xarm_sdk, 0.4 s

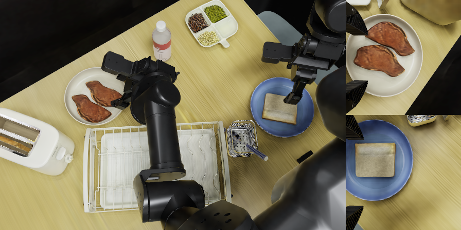R 230 -260 121, 0 0 -100, 71 -71 0, 105. L 525 191 92, 40 43 -81, 73 -68 0, 78. Camera 107 256 1056, 25 -17 -95, -56 -83 0
right.set_servo_cartesian([230.0, -259.6, 121.3, 180.0, 0.3, 45.1])
right.set_gripper_position(850)
left.set_servo_cartesian([524.7, 190.6, 91.6, 179.9, -35.9, 47.0])
left.set_gripper_position(631)

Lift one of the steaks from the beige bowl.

right.set_servo_cartesian([230.1, -259.8, 121.5, 180.0, 0.3, 45.1])
left.set_servo_cartesian([545.7, 213.3, 52.8, 179.9, -36.1, 46.4])
left.set_gripper_position(636)
